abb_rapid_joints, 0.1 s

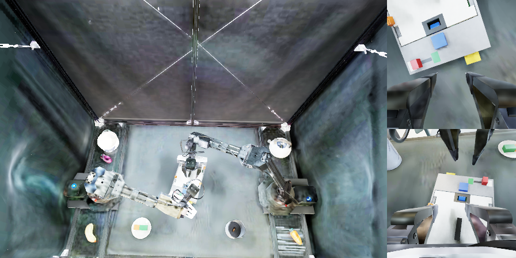R joints -27 36 -21 41 94 -114, 70 0 117, -70 3 -71, 8 100 -4, 44. L joints -16 20 1 19 73 -78, -56 42 98, 33 -6 -94, -56 -82 -14, 37. Camera -227 6 1251, 45 -1 -89, 2 -100 2
T_ROB_R: MoveAbsJ [-26.8,36.3,-21.1,40.6,94.3,-114.2], vmax, fine, tool0;
T_ROB_R: g_MoveTo 43.8;
T_ROB_L: MoveAbsJ [-15.9,19.5,0.8,19.3,72.6,-77.8], vmax, fine, tool0;
T_ROB_L: g_MoveTo 37.4;

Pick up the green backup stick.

T_ROB_R: MoveAbsJ [-25.3,40.3,-23.2,47.4,101.0,-118.2], vmax, fine, tool0;
T_ROB_R: g_MoveTo 44.3;
T_ROB_L: MoveAbsJ [-16.1,16.8,3.8,13.6,72.9,-67.7], vmax, fine, tool0;
T_ROB_L: g_MoveTo 37.8;
